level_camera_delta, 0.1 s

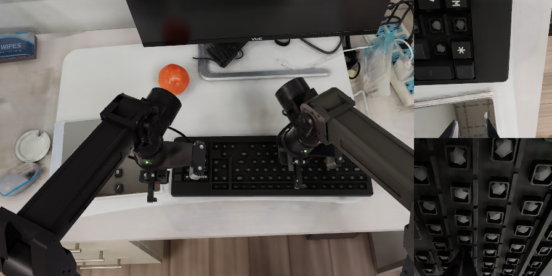R 97 843 311, -24 97 0, -2 0 -100, 0. L -164 803 275, -1 100 -5, -1 -5 -100, 24. Camera 867, -7 91 40, 100 8 0

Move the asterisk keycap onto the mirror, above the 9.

R496508498498499501500 L524497502499499500499
